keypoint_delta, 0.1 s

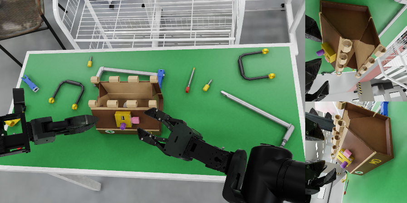R -140 703 267, -77 32 54, -48 25 -84, 36. L -287 735 286, 83 47 30, 51 -86 -8, 35. Camera 915, -15 90 41, 99 16 0

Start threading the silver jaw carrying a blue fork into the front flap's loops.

R507496508499502500490486492 L486493520504510479494511496
